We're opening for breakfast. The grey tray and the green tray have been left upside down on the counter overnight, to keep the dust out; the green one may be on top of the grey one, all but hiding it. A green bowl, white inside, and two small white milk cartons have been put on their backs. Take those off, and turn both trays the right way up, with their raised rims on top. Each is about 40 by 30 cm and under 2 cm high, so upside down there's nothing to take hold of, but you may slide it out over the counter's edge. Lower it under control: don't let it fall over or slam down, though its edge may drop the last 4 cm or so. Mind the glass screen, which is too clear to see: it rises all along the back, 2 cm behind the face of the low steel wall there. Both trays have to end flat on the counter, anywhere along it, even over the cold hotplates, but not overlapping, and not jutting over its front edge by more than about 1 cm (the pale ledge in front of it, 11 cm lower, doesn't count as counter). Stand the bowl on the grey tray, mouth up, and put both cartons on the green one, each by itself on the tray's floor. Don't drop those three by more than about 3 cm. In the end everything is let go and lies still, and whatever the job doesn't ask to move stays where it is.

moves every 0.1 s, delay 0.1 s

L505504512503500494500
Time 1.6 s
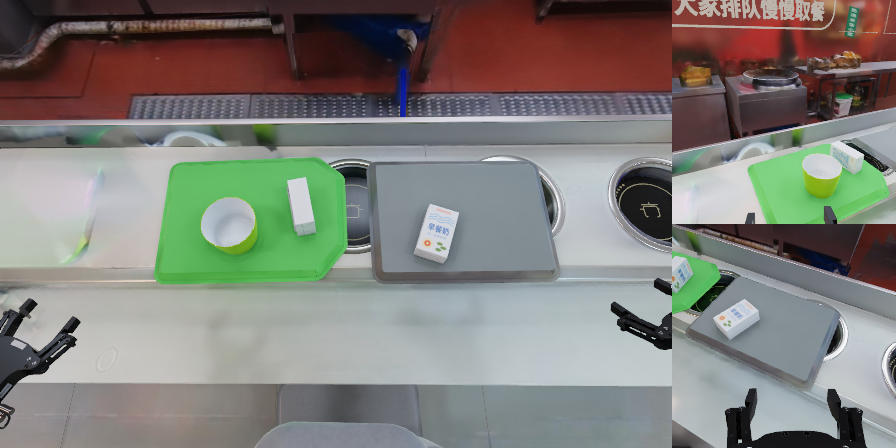C566 R605649290464559572589499546071e616658180 L395646278532524591594499467071e416669159

L510507523506500489500
L520511538509501482500
L527512550512502477500
L536510555511505479500
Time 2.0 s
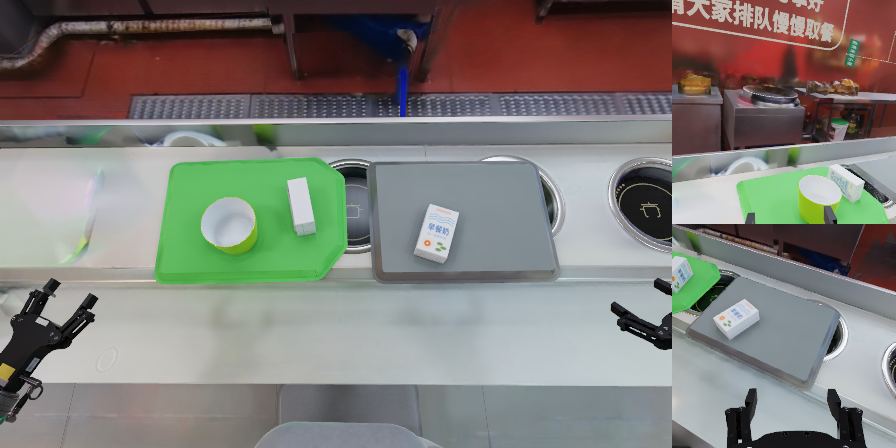C566 R605649290464559572589499546071e616658180 L398648287534513593594487468071e417675163

L541507555509507482500
L548501552504509489500
L552497548501510494500
L557492542498512502500
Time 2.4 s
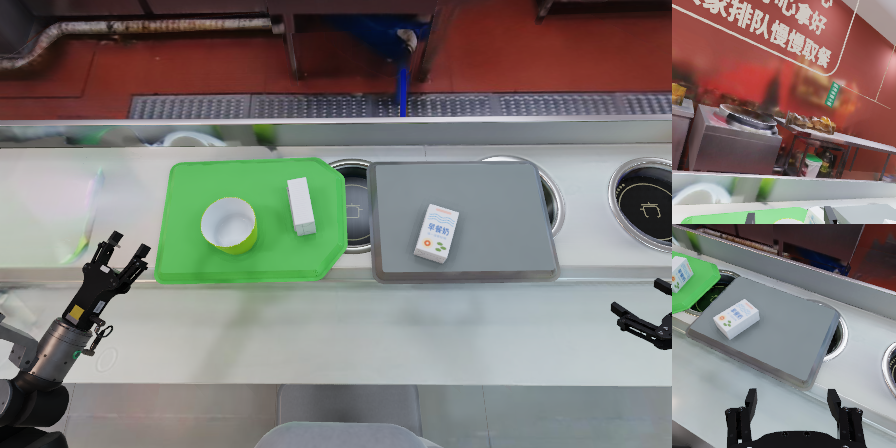C566 R605649290464559572589499546071e616658180 L416652311543494590584467458071e412685179

L560489537495512506500
L563487531492512511500
L566487527491512515500
L567486522491512518500
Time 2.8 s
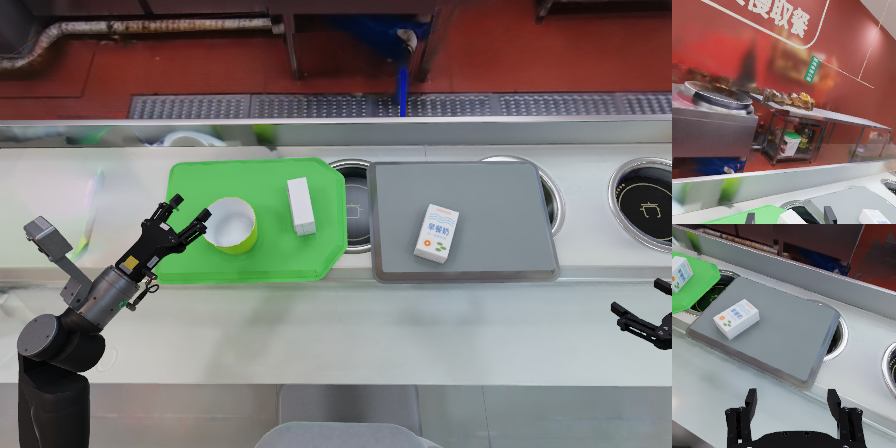C566 R605649290464559572589499546071e616658180 L440650325556507582580470448071e397681198

L567488518490511519500
L567490515490509521500
L566492514490508522500e503469597
L575493512489507523500e524474610
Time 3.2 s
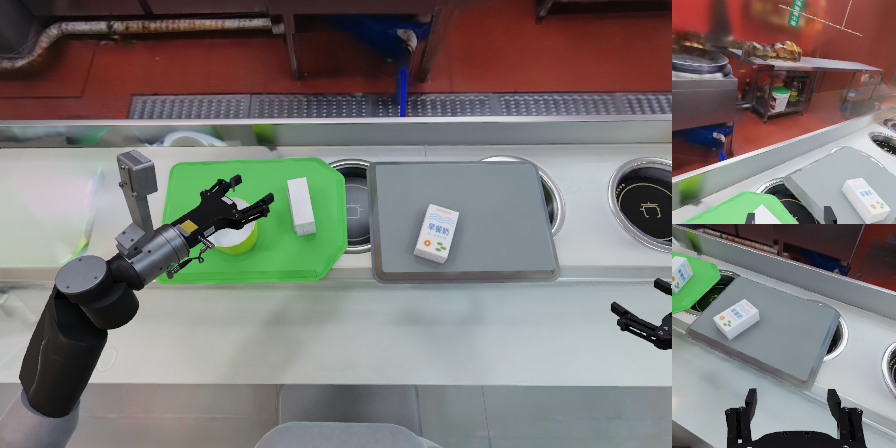C566 R605649290464559572589499546071e616658180 L464648331561533572579479442071e387665225

L585494510489507525500e538462617
L592498506490507526500e547446610
L592503503491505526500e554434596
L584511501493501523500e559437575
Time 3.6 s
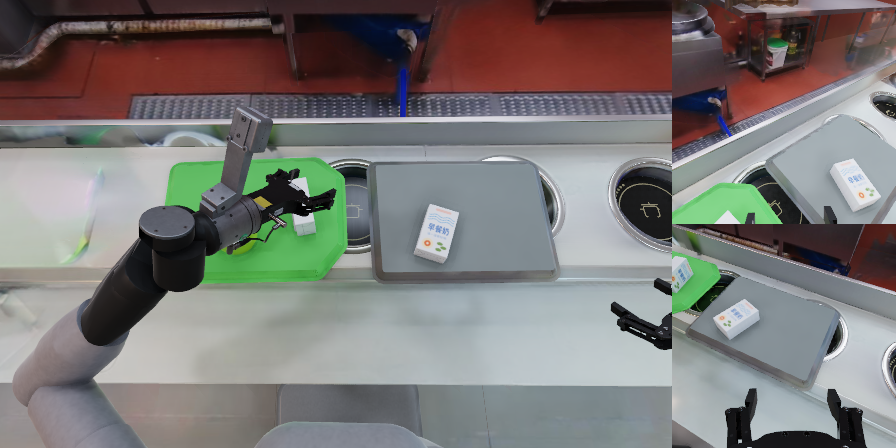C566 R605649290464559572589499546071e616658180 L491650334553559561580489441071e399655258

L572515500495498517500
L563525499496495510500
L562531497497493507500
L558540495498491504500e558485521
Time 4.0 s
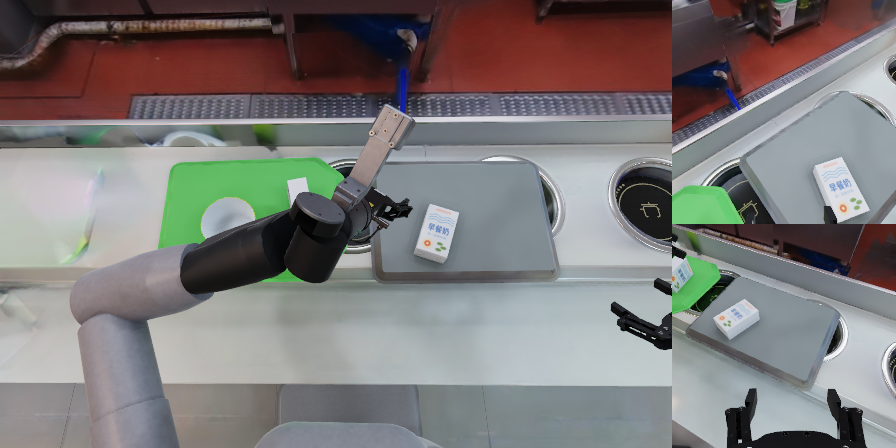C566 R605649290464559572589499546071e616658180 L520658334536573559584501446071e423639280

L555543494500489502500e555482515
L544545496502488500500
L539546495503488498500
L526541495501491498500e533505502
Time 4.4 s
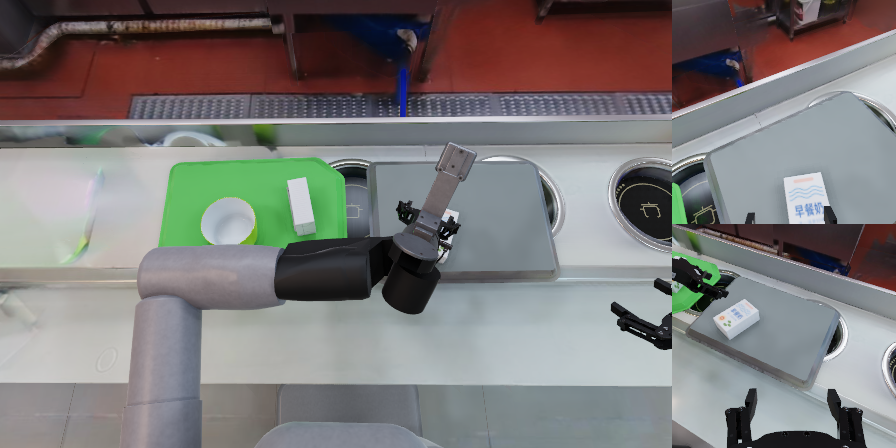C566 R605649290464559572589499546071e616658180 L540675332526572565592502462071e444636286

L516532496500494499500e522499501
L505514502501497500500
L502505500
hold
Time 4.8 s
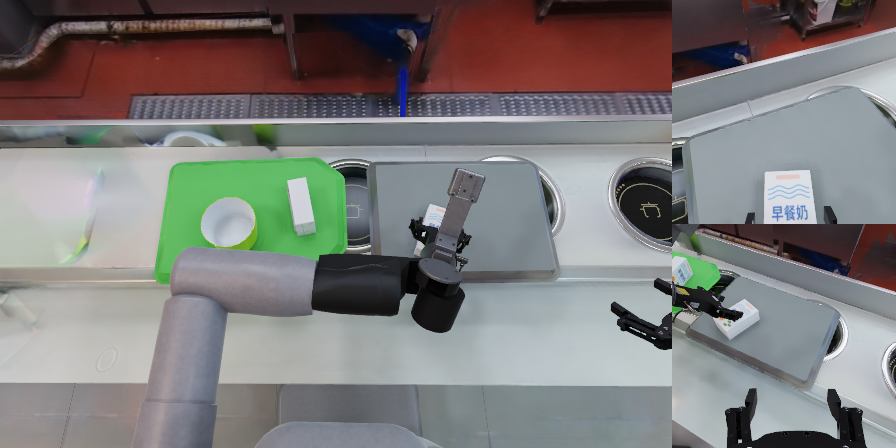C566 R605649290464559572589499546071e616658180 L545685331522571567595500469071e453638286

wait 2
L501508501501499500500
L503517502
L503524501
L501525503e502501500
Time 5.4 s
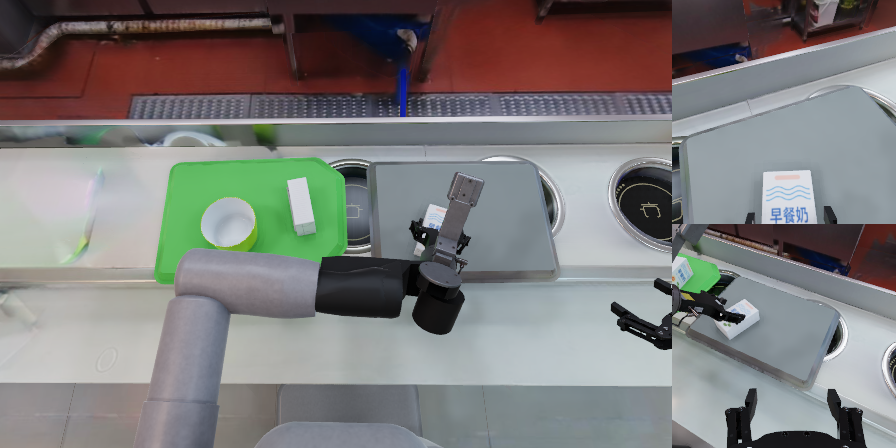C566 R605649290464559572589499546071e616658180 L546689332522570568595500469071e454639286

L500523503e502499500
L499519504
L500512502501500500460
L500507500500500500460
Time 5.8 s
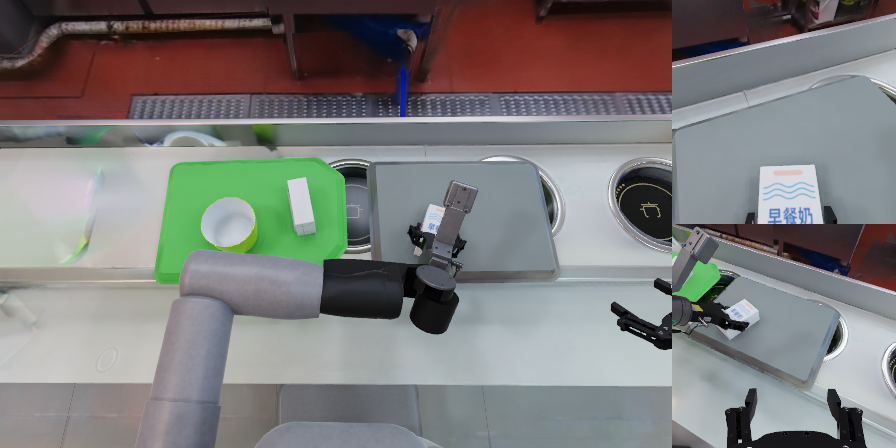C566 R605649290464559572589499546071e616658180 L546697333522570568595500469065e454640286

L501502499500500499460
L501502499500500500460e501496500
L500502499499500500460e501495500
hold
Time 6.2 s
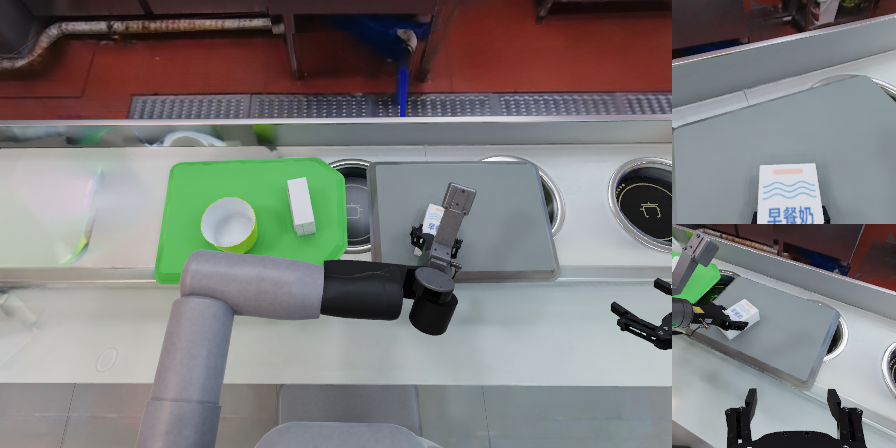C566 R605649290464559572589499546071e616658180 L546698333522570568595500470058e455640286

L500496499
L500490499
L500483500
L501476502
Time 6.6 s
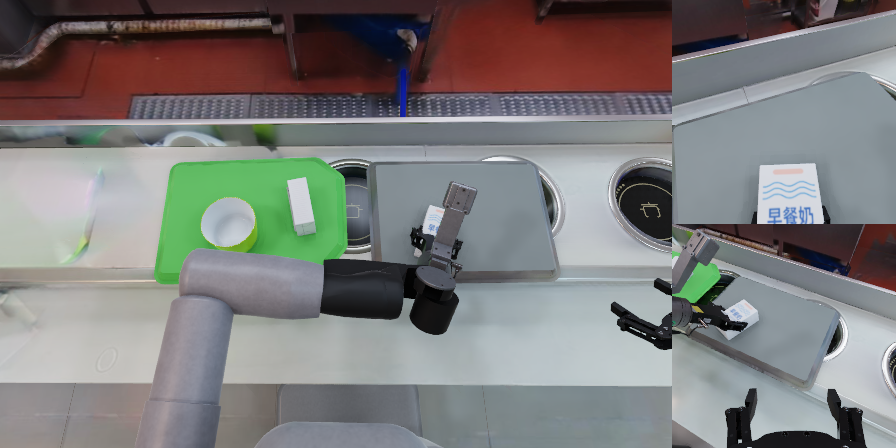C566 R605649290464559572589499546071e616658180 L546697332522571567595500469058e455639286

L501481503
L501490502
L499495502
L499496502
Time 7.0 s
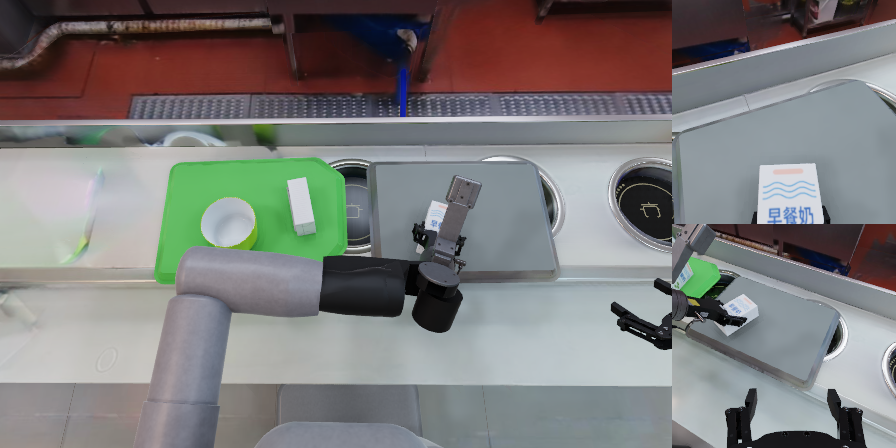C566 R605649290464559572589499546071e616658180 L547692332522571567595500469058e454637286

L500496502
L501495502
L500496501
L500498501
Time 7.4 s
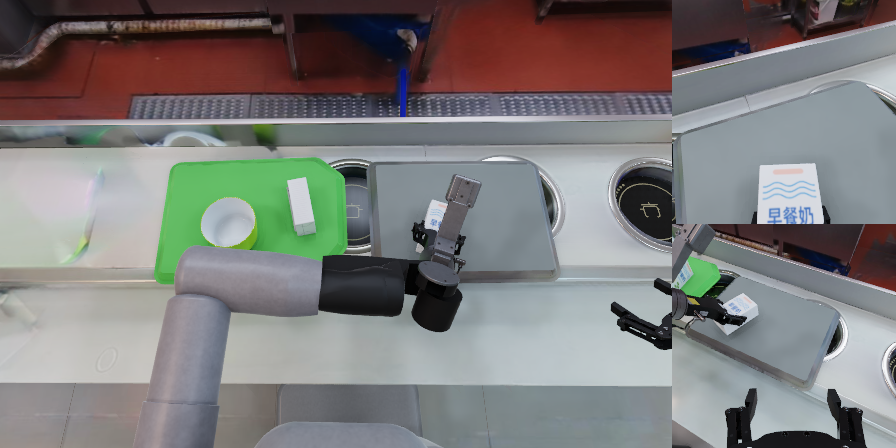C566 R605649290464559572589499546071e616658180 L546692333522571567595500469058e454636286

hold
hold
L496498490497506499490
L491496480494511498490
L482493468492518496490
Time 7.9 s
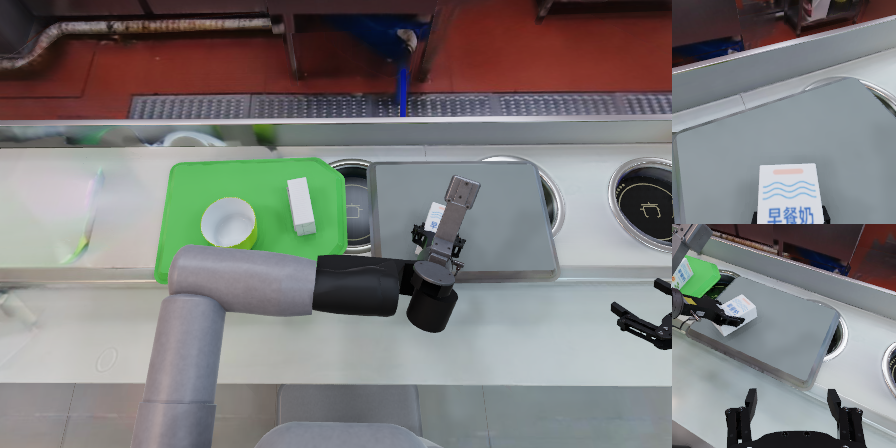C566 R605649290464559572589499546071e616658180 L546691331524572565594499466058e452636286

L478491459490524494490
L472493453491526494490
L470494449493527494490e431516474
L469508446497527495490e435527467
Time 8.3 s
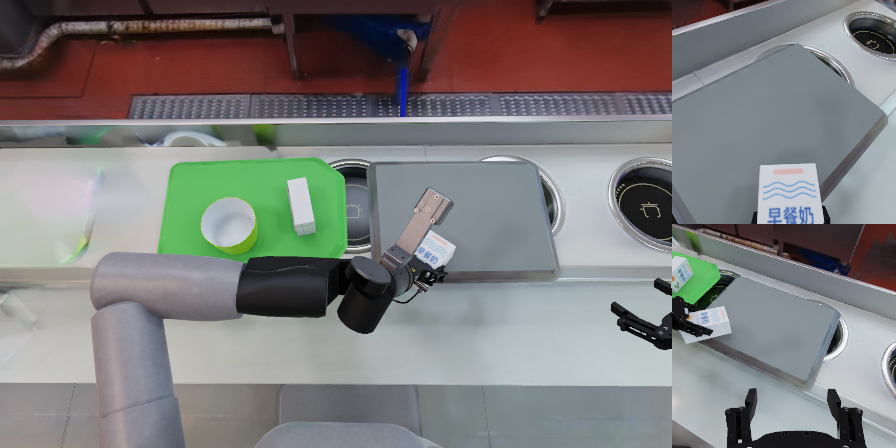C566 R605649290464559572589499546071e616658180 L537688312550577540574486435058e425636281

L470520444498527494490
L478543451503522498490
L485559463508516500490
L498570467507513502490e494543483
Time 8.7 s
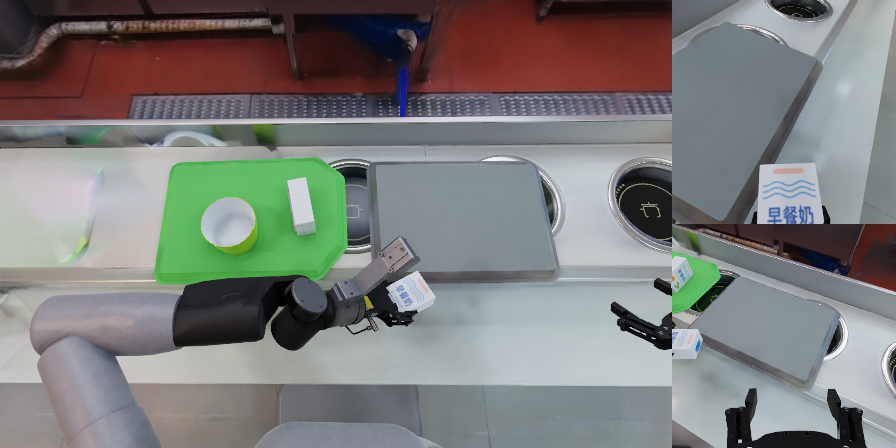C566 R605649290464559572589499546071e616658180 L528698295566571525546488412058e406646269

L504572475508511503490e504544489
L507561481504508502490
L505550485501506502490
L503535494501503501490
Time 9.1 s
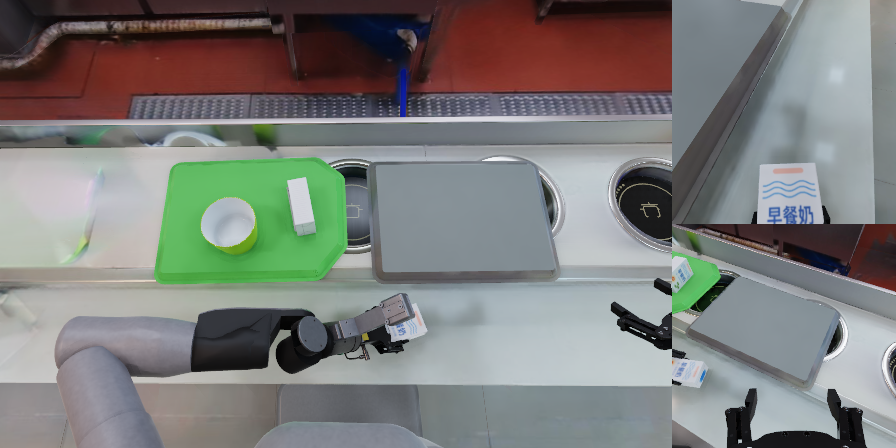C566 R605649290464559572589499546071e616658180 L529722288567570524533500406058e406659265

L501529494
L501516496499501500514e501511495
L500507495498501500513e500507496
L500501498499500499511
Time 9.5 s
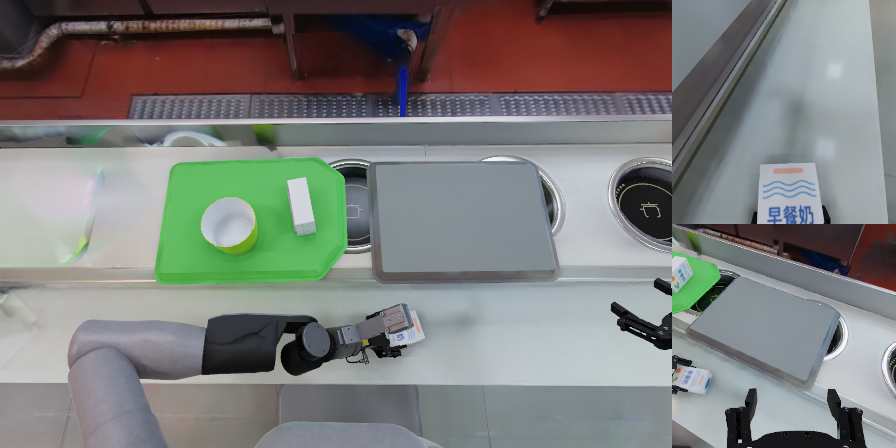C566 R605649290464559572589499546071e616658180 L529731287567571523531501405063e407663265

L499503498
L499503497
L499504496
L499503497
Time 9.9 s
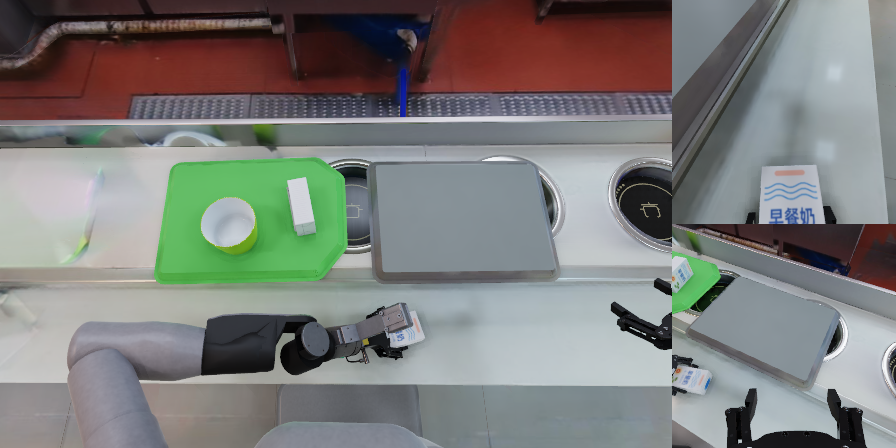C566 R605649290464559572589499546071e616658180 L529730287568570523531501405069e407663264

L500502498
hold
hold
R497508510503501501500 L493489497
R494515521506502503500 L487478494499500501500
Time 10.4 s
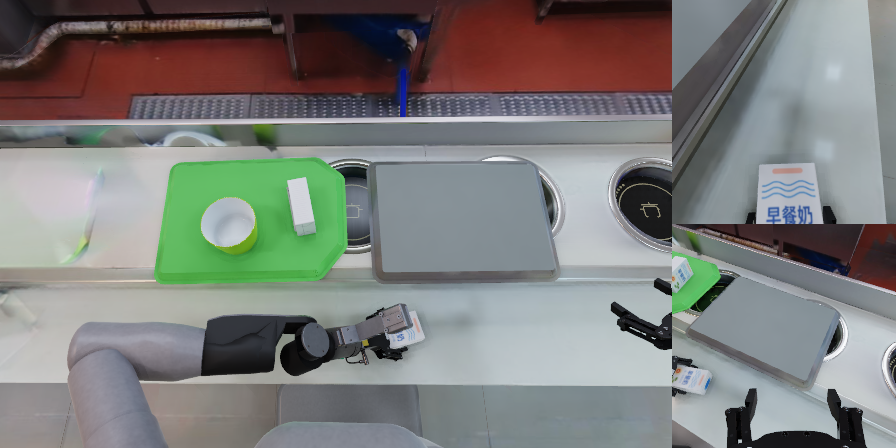C566 R605650291464559573589499545071e615659180 L528731286567571522531500405069e406663264

R486523534509502506496 L485466497498499499500
R482527544511503508500e492524507 L486460498497498498500
R474528548508503510494e498518513 L489449508491503503500
R473530549503504510500 L493439517485509508500e506469518
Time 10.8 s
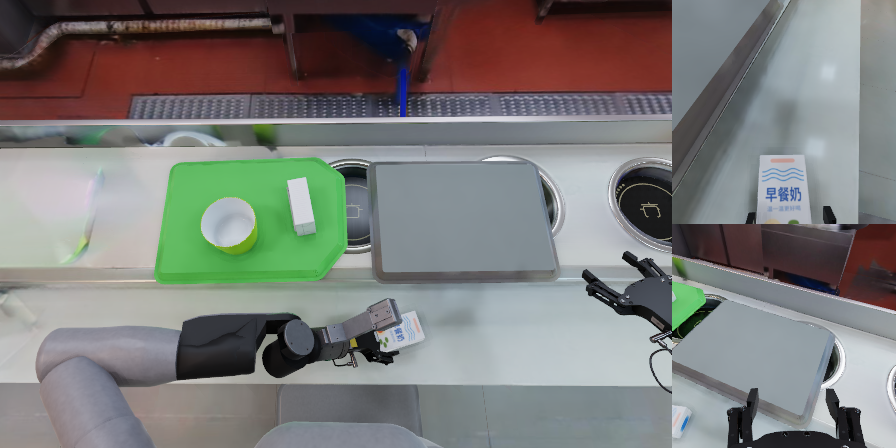C566 R601659306465546581592500540067e614668184 L522719282566573515531491405069e401656262

R468524551501503509495 L491434538495506516500e522461532
R465521553499503508500 L488440543502501523500
R465518553496504506495 L485449542511497524500
R464517553494504505500 L481456543518493522500
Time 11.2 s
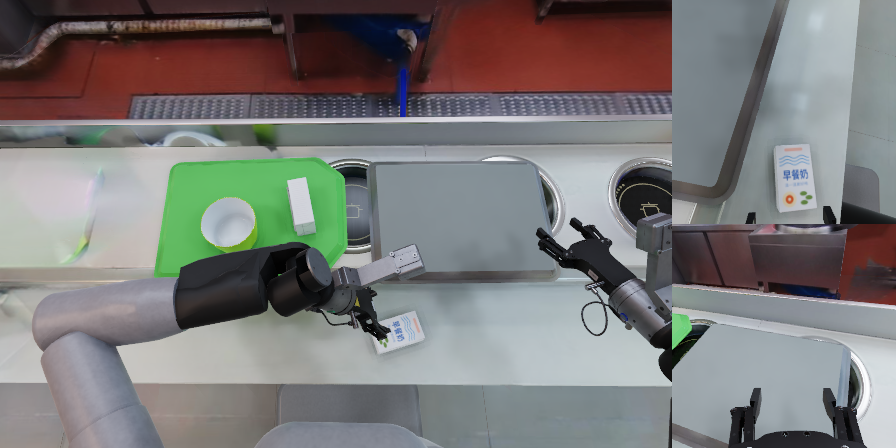C566 R590670327466542584594512532061e618672198 L516698293544590504529490405069e408639272

R464515553493504502495e524475562 L475467539520488517500e515424500
R465514554492505500500e525456567 L471472539523485513500e510427490
R467516553490505497500 L467477536523482508500
R472515552491506495500 L469481532521480503500
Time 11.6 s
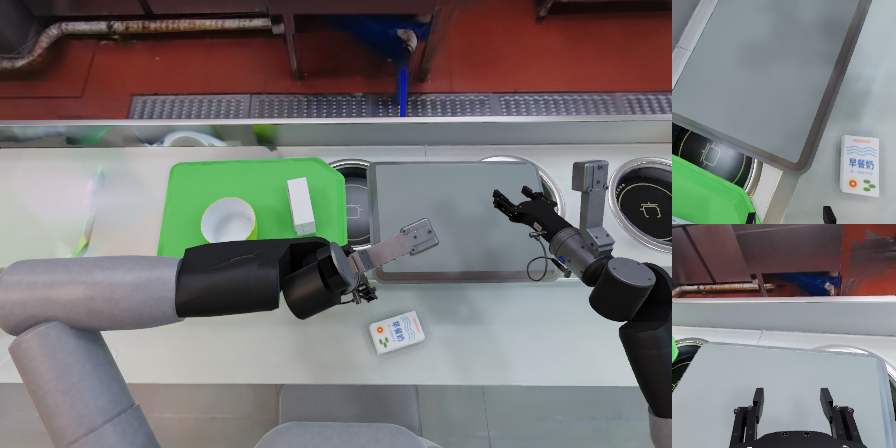C566 R578678346469549582595520524057e626665219 L508687308523592532544519412069e415616274

R482505539495505496500e481516557 L481491517512488501500
R470506547494505495500e462531570 L482493514510488498500
R463508554493505493500 L477491521515482494500
R463509553493505492500 L473493522515478491500
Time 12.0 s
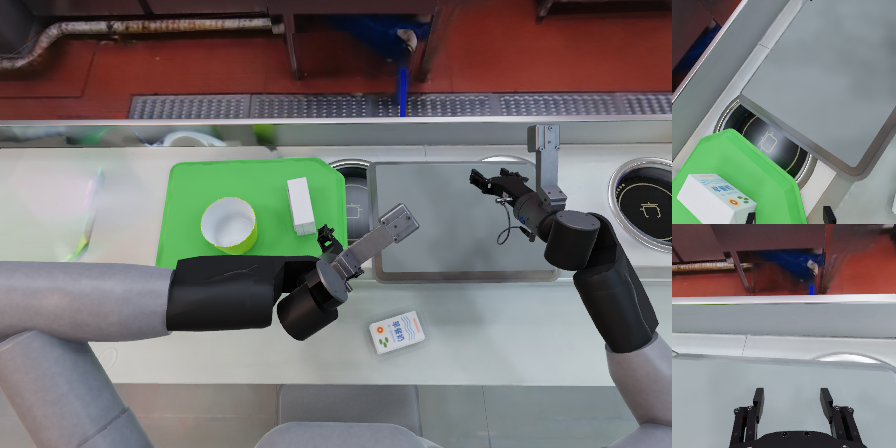C566 R572686362481561577598515513056e620668243 L499681318512582555562537431069e414609271

R467511549494505490500 L474496518513478489500e494501496
R476510536496504492500 L475498517511478487500e494502497
R482509525497503494500e477489528 L476497517511479486500
R494504513499502497500e494487514 L477500516509479484500
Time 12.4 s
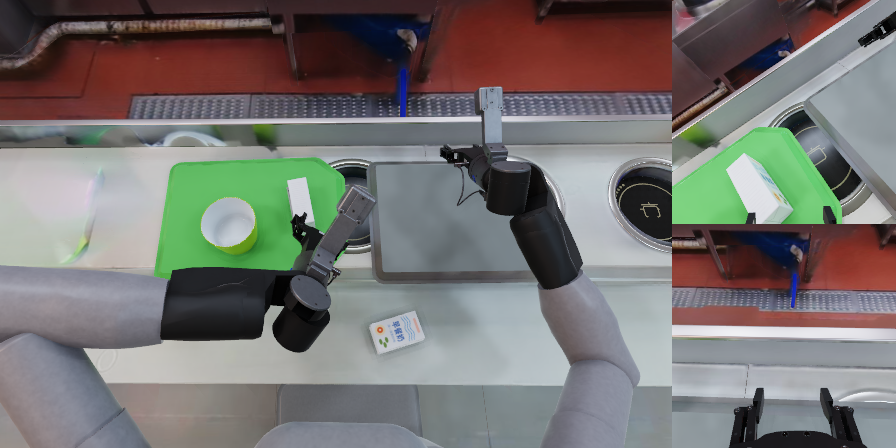C566 R560693381496570571600502504056e600672267 L487678328502566575588534467069e411611270

R498499505 L478503514507479482500
R501498501 L481504513505481482500e496506499
L483504512504482483500e498502499
Re506491501 L487503511504486488500
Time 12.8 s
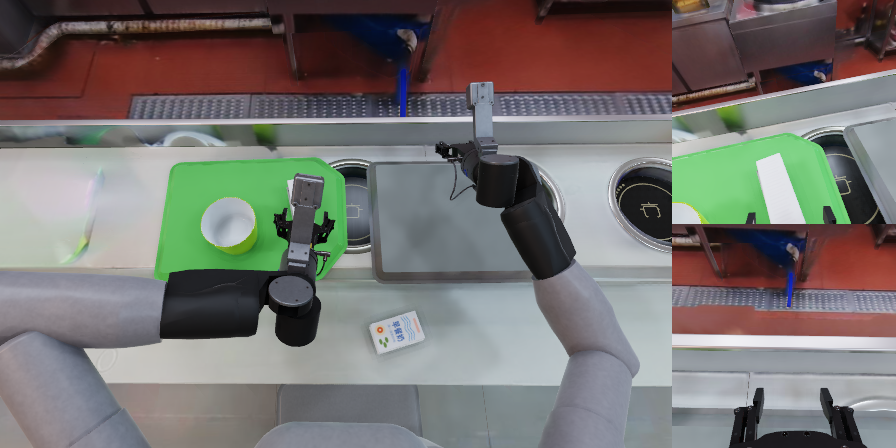C566 R559693384498571571600500503056e599669270 L479679334496559580599511497069e409616270

Re507489501 L491504509502490491500
R504498501 L496504504500495496500
Le502494500
Le503493500
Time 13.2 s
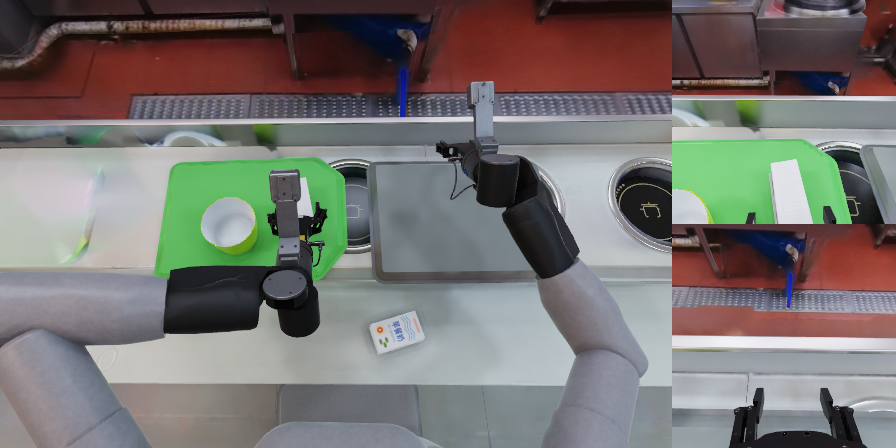C566 R559693384498570571600500503056e600667271 L476680337492558581600501509069e409617270

L500497501
hold
hold
hold
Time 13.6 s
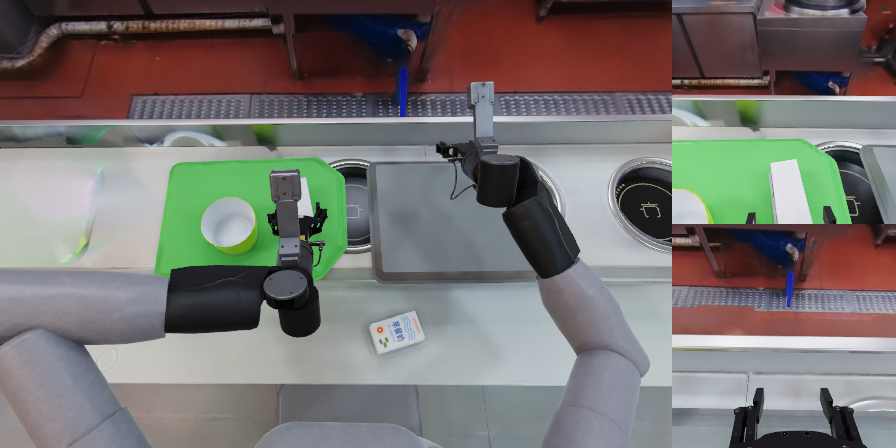C566 R559693384498571571600500503056e601667271 L476680337492558581600501509069e409616270

hold
hold
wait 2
R500508503 L501508506501501499500
R500515507 L502515512
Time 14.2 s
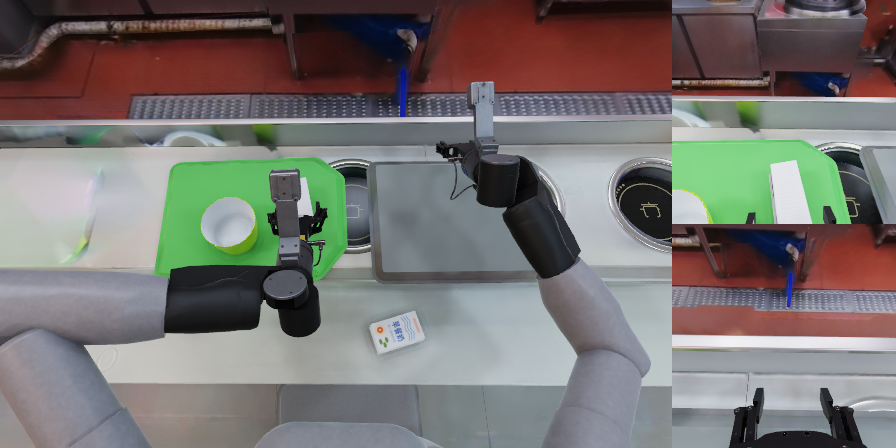C566 R559694384498570571600500503056e601667271 L476680338492557582600500509069e409616270

R501519507 L499523514500500500495
R499520506 L498523515500500500495
R499520503 L497523513499499500494e509501507
R498520500 L497521512e510499507
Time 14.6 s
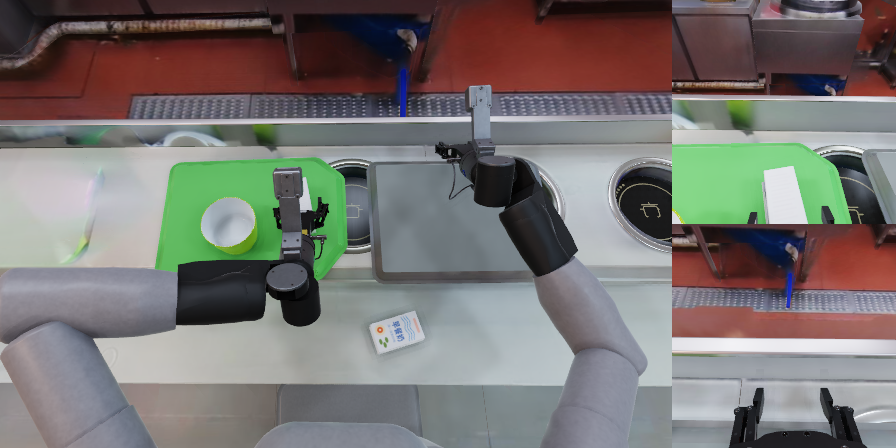C566 R560700387498570571600500503056e600667271 L477687343494557582600499508065e411619272

R499513488 L498510509500500501460
R499507476 L498505504500500501460
R501502470 L499503501500500501460
R501504468 L499503499499500500465
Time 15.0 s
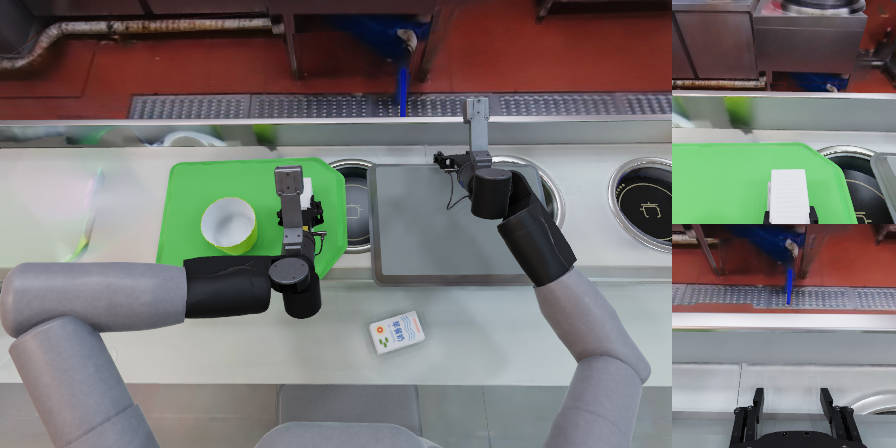C566 R560703382498570571600500502056e602669267 L476691346493556582600499508036e413619274

R501505470 L499503499499500500465e504493501
R501504472 L499503499499500500465e505492501
R500493485500500501500 L499503499
R500483497500501503500 L499503499
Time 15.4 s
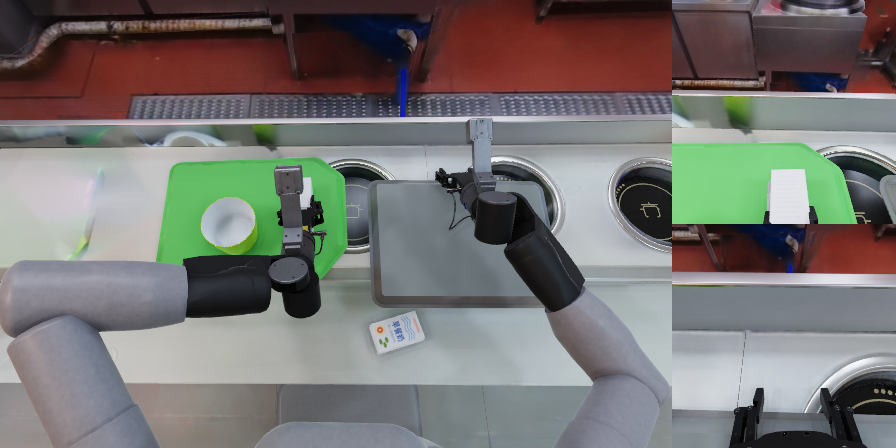C566 R560703371498570571600501502056e608671260 L476691347494557582600499508035e414617274

R498480506506501511500 L499497499
R495481508511500519500 L499491499
R498490498512499522500 L499483499
R499491491513499522500e517511461 L501476502
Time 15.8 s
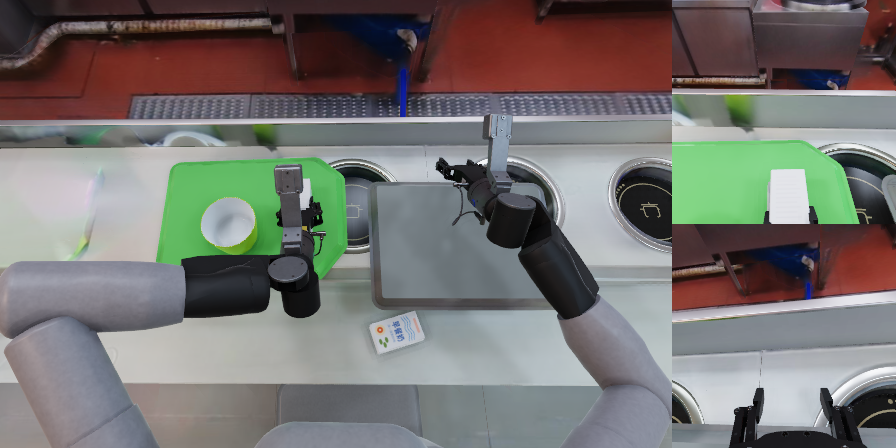C566 R557694373484560579598521504056e612671255 L476690346493558581600500508035e414616273

R501493480513499521500e518510454 L501481503
R500495472513499522500 L501490503
R502495462513499522495 L501495502
R502496455513499522495 L501495502
